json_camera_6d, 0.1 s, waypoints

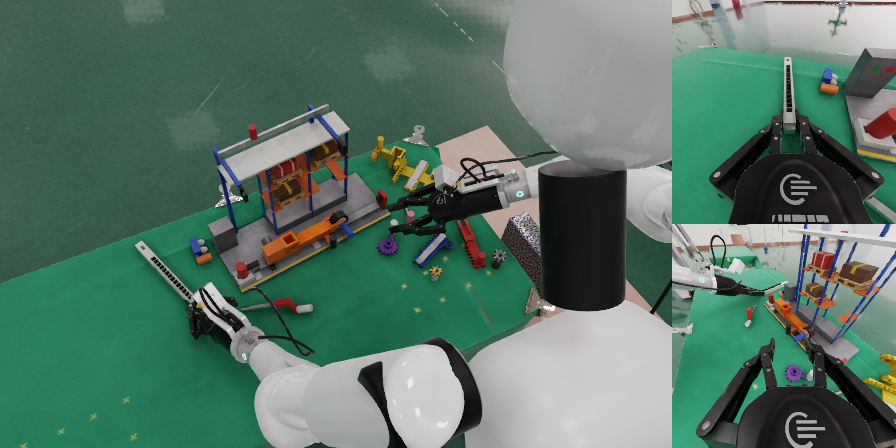R 125 -11 1282, -90 23 37, 1 -84 54, 52. L -321 174 1319, -63 -26 73, 71 -58 40, 20. Camera 1196, 0 -57 -82
{"right": {"position": [0.125, -0.011, 1.282], "rotation": [-0.441, -0.489, -0.753, 0.007, -0.841, 0.542], "gripper": 0.052}, "left": {"position": [-0.321, 0.174, 1.319], "rotation": [-0.325, -0.771, -0.549, 0.707, -0.583, 0.401], "gripper": 0.020}}

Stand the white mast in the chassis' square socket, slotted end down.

{"right": {"position": [0.125, -0.012, 1.282], "rotation": [-0.440, -0.490, -0.752, 0.007, -0.840, 0.542], "gripper": 0.053}, "left": {"position": [-0.320, 0.176, 1.320], "rotation": [-0.328, -0.771, -0.545, 0.706, -0.584, 0.401], "gripper": 0.000}}
